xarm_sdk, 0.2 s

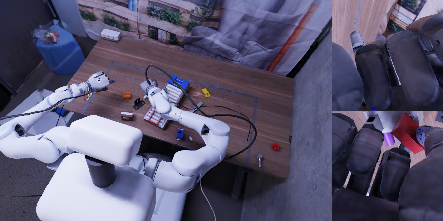R 523 135 114, 17 1 -99, -89 -42 -16, 11, tips -45 -154 235, -43 -172 236, -19 -135 144, 4 -133 146, 21 -137 140. L 498 371 138, 64 28 -72, 74 -48 47, 50, tips -86 136 217, -86 199 218, -35 142 113, -14 142 110, 7 145 107. Camera -170 -242 1221, 48 18 -86, 34 -94 0
right.set_servo_cartesian([523.1, 134.6, 114.1, -170.9, -3.8, -65.4])
right.set_gripper_position(101)
right.move_thumb(-45.2, -153.8, 235.3)
right.move_index(-43.2, -172.0, 235.8)
right.move_middle(-18.9, -135.5, 143.5)
right.move_ring(4.3, -132.6, 146.3)
right.move_little(21.1, -136.9, 139.7)
left.set_servo_cartesian([497.8, 371.3, 138.4, 146.7, -31.0, 75.7])
left.set_gripper_position(455)
left.move_thumb(-86.1, 136.0, 217.5)
left.move_index(-86.4, 199.1, 217.7)
left.move_middle(-35.1, 141.8, 113.5)
left.move_ring(-13.9, 141.7, 109.6)
left.move_little(7.1, 145.0, 107.1)

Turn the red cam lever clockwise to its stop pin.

right.set_servo_cartesian([521.8, 133.2, 112.1, -171.4, -4.1, -65.3])
right.set_gripper_position(0)
right.move_middle(-18.9, -135.4, 143.7)
left.set_servo_cartesian([497.6, 371.3, 138.2, 146.8, -30.9, 75.7])
left.set_gripper_position(448)
left.move_thumb(-86.2, 135.9, 217.5)
left.move_index(-86.6, 199.4, 217.7)
left.move_middle(-35.1, 141.7, 113.6)
